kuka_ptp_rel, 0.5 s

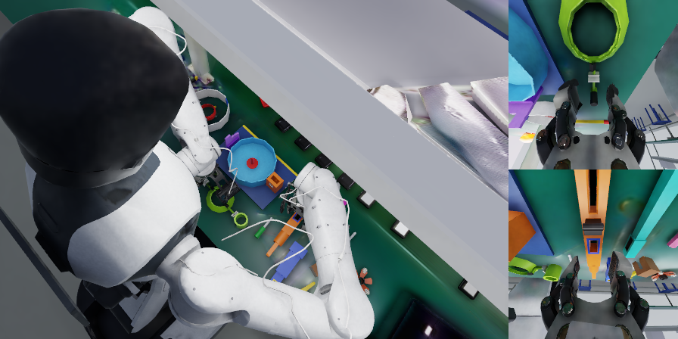R joints -22 -35 7 -105 -12 45 83, 319 -245 55, -14 -2 -99, 12 -99 1, 56. L joints -9 -80 36 -118 7 17 -61, 194 59 54, -1 9 -100, -100 3 1, 48. Camera 54 -318 1131, 24 25 -94, 71 -70 0

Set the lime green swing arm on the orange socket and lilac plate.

R: GRIP(55.7)
L: PTP_REL {A1 1.65, A2 -0.69, A3 1.45, A4 1.61, A5 1.19, A6 0.06, A7 1.16}
L: GRIP(47.5)
